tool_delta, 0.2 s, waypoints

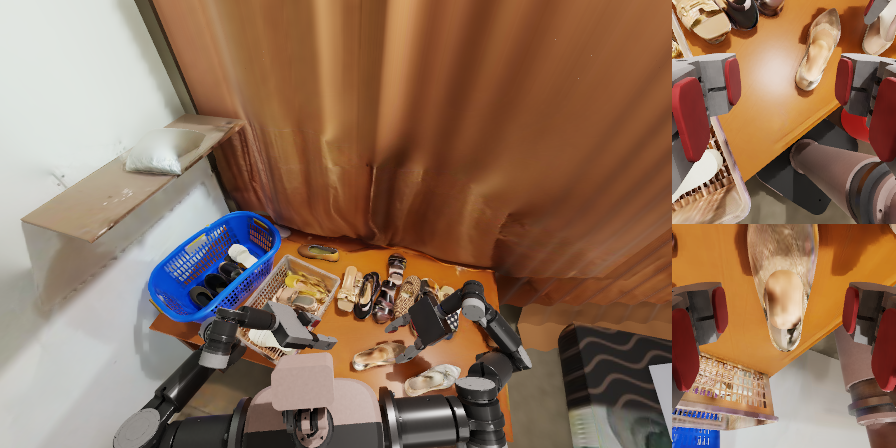R 193 1153 388, -51 85 -12, 21 -1 -98, 101. L -76 974 374, 48 85 22, 57 -11 -81, 83. Camera 1268, -3 74 67, 100 4 0

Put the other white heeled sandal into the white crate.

R491499481500500500499 L500500500500500500502
